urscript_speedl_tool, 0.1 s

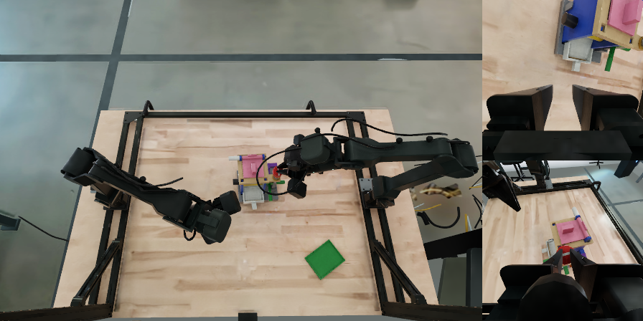R 129 821 348, -70 70 14, 19 0 98, 11. L -55 864 236, 42 84 35, 84 -50 21, 22. Camera 1027, 1 91 42, 100 -1 0

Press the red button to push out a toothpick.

speedl(in_tool([0.029, -0.002, -0.028, 0.00, 0.00, 0.00]), a=5) # right
rq_move(222) # right
speedl(in_tool([0.000, 0.000, 0.000, 0.00, 0.00, 0.00]), a=5) # left
rq_move(181) # left
